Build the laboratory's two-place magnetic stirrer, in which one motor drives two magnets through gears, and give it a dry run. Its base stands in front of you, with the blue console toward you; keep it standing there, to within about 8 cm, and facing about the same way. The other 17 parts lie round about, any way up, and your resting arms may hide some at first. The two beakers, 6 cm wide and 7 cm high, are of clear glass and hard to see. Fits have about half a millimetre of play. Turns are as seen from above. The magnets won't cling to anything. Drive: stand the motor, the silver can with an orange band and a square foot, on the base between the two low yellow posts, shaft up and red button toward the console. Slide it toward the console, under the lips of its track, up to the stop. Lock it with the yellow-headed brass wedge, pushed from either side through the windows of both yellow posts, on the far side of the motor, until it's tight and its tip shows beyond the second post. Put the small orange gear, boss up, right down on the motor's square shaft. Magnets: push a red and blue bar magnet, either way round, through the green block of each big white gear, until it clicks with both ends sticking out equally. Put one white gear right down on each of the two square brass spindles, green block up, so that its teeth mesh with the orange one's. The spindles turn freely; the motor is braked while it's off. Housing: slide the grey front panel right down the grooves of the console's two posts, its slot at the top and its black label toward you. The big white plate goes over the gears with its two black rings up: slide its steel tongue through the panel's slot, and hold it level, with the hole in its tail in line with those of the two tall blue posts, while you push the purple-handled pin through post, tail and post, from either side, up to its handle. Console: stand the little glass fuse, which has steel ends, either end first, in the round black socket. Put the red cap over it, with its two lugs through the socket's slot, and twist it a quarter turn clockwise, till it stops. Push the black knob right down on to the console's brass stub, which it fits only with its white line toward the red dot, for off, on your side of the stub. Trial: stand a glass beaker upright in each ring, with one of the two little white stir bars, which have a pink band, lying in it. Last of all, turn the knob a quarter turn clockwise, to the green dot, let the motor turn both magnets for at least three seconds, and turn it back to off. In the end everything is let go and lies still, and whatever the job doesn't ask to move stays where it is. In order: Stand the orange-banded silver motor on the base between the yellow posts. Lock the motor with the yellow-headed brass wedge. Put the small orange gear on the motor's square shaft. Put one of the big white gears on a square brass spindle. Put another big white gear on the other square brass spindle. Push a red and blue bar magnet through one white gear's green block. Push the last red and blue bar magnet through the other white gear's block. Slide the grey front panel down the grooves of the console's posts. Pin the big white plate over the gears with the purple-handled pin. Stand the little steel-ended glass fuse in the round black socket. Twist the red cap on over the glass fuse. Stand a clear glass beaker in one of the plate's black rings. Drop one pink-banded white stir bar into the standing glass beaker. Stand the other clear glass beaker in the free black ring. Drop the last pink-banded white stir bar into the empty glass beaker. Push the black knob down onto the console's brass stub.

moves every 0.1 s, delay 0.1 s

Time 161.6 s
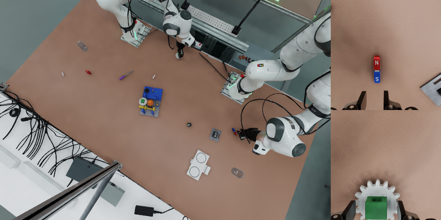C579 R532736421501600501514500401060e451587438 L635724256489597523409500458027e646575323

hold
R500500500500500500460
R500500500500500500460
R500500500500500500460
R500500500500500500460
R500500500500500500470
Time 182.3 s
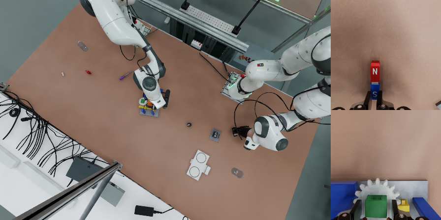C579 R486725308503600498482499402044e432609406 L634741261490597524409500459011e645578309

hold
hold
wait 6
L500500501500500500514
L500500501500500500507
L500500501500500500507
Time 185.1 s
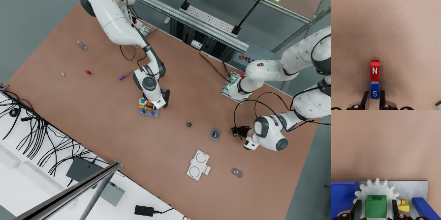C579 R486725308503600498482499402044e432609406 L634741261490597524409500459018e645578309

L500503499500500500482
L500503499500500500489
L500503499500500500489
L500503499500500500489
L500502499
L500502499
L500502499
L500502499
L500502499
L500502499
L500502499
L500502499
L500502499
L500502499
L500502499
L500502499
R500488500 L500492499
R499477500 L500481499
R497465500500506498500 L497465499499502502490
R495457501500511497500 L495450498498504503490
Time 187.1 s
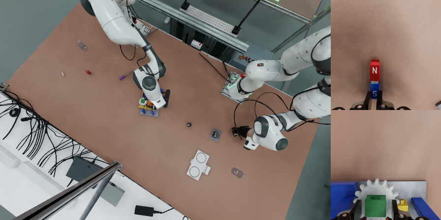C579 R486723307504600498482498402044e432608406 L634741261490597524409500459011e645578311

R490459502501522493500 L488432496495508506490
R486465504501531490500 L483421495492513509490
R484472505503538488500 L477413495489517512490
R483477504503542486500 L471411496488520515490
R485479504505543485500 L466411498487521518490
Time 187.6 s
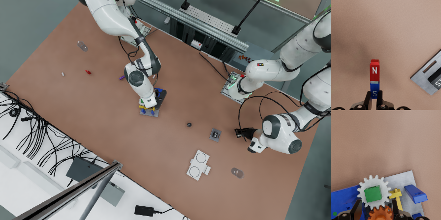C579 R484710306517598495453504412044e428601411 L629721257485597520405492470011e646574328

R486479504506544484500 L462412499487522519490
R488478504507543484490 L460414500488522520490
R488477503508543483490 L459415501488522520490
R489476503510542483490 L455420502488522521490
R489476503512541482500 L452425503488523521490
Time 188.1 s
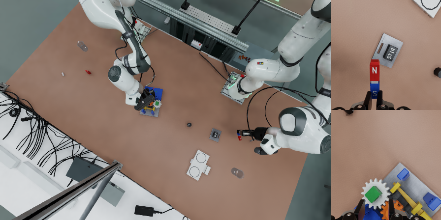C579 R478703304535593488417525450035e422595417 L616694255470595512405470498011e650575351

R489476503513540481500 L445437508489523521490
R489476502514540481500 L439447513489523521490
R489476502516539480500 L434462524489523522490
R490475502517538479500 L432472533489523522490
R490474501518537479500 L434479543489522522490
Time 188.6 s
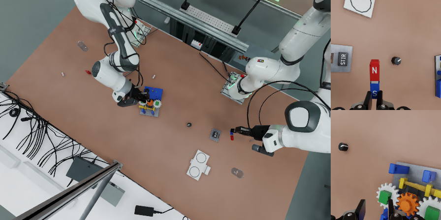C579 R473695304552583481415553502034e418591422 L594677257452587511417451527011e656576357

R490474501519536478500 L436484550489521522490
R491474501521534477500 L436486549488520522490
R492474502522533476500 L434486544488520523490
R493473502524531475500 L431486536488519523490
R494472502525529474500 L428486530489519523490
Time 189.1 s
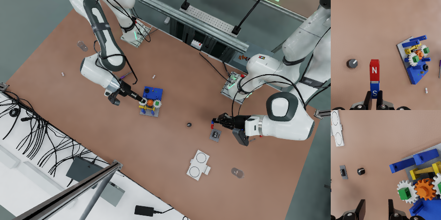C579 R467687302565571472447568550034e415588426 L568675272435574517442437552011e661577356

R494471502525527473500 L424488523490519522490
R494471502526526473500 L422491518491519521490
R494471502527525472500 L418493513492519521490
R494470502527524471500 L415493510492519522490
R494470502528522471500 L412493508493518522490
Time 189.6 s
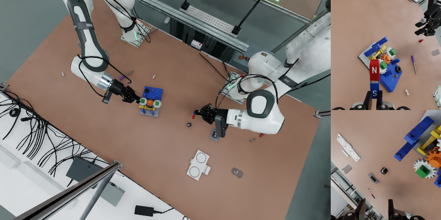C579 R463680301575556465494558581034e412587429 L542673283423558526472433569011e657575345

R493470502528521470500 L411492509493518523490
R493469501529519470500 L410490511494518524490
R492469501529518469500 L410488512494518525490
R492469501530516469500 L410487512495517525490
R492469501530515468500 L410486512496516526490
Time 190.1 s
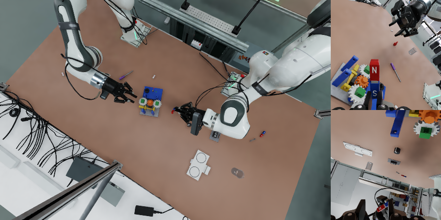C579 R458672300583538459536521591034e409587430 L513675289418541540504435576011e636575328

R492469501530513468500 L411485512497515526490
R491469500530511467500 L412485512497514526490
R493471499529509469500 L418484512498512524490
R495473498527507470500 L424483512498510523490
R504479496520504477500 L439482511499507518490
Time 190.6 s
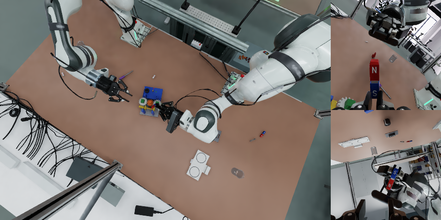C579 R453663299586520454550471581034e406587431 L485676295418522553533442574011e615584315

R511485494515502483500 L451481510499504514490
R512490494509500489500 L468478506500502511490
R511492495505498493500 L481475503500501510490
R510493496503498495500 L489474500500500509490
R509494496503498495500 L492474499500500508490
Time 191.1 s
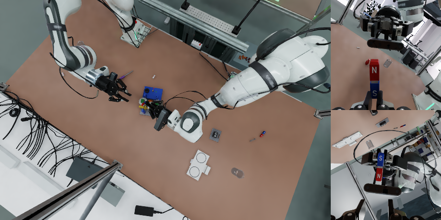C579 R454660299587514452549453574034e405587432 L472678298420517557540444573011e605591310

R508494496503498495500 L493475499500500508490
R508494496502498496500 L493475499500500508490
R507495495501498497500 L495479499500500507490
R505496494 L498485500500500505490
R502497494 L500491500
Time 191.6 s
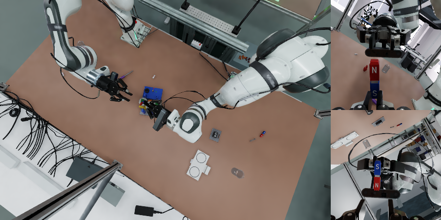C579 R456659299588512453546450574034e405587431 L470673298419512557544447573011e605592310

R499499495 L502496500
R498500498 L502498500
R498500500 L502499501
L502499501
L502499501
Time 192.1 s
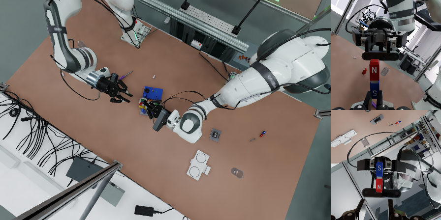C579 R456659297588511454545450574034e405588430 L470672298419510557545448573011e605591310

L502499501
L502500501
L502501501
L502501501
L502501501
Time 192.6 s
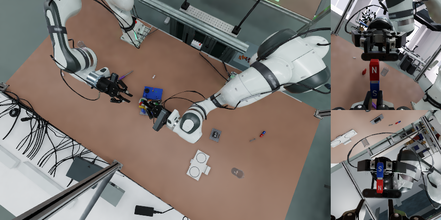C579 R456659297588511454545450574034e405588430 L470671298419510557545448573011e606591310

hold
hold
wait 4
R507501498
R513501495501500500500
R519502492
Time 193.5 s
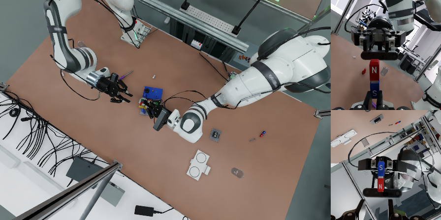C579 R456658297588511454545450574034e405588430 L470671298419511557545448573011e606591310

R522503488
R521504485
R520504483502502499500
R517504481502503498500
R514504481502503497500
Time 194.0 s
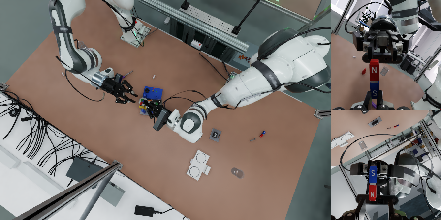C579 R464659297589513456545451575034e407588429 L470672298419511557545448573011e606591310

R512505481501503497500
R508505482501503496500
R507505482501503496500
R507505482501503496500
R508505482501503496500
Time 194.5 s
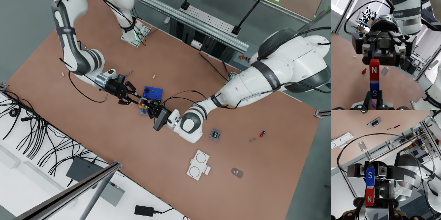C579 R468659295589514456545451575034e408589427 L470672298419511557544448573011e606591310

R510504482501503496500
R508504483501503496500
R505504485501503497500
R503503486501503497500
R501503487501503497500
